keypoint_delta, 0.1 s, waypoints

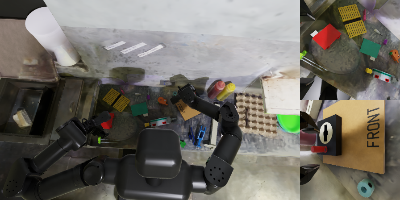R 332 1201 483, 45 87 22, -44 -1 90, 68. L -265 1065 220, 26 93 26, 55 8 -83, 107. Camera 1284, 1 94 34, 100 -1 0

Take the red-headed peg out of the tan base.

R505513502487500527513501472 L499500499502499503500499501
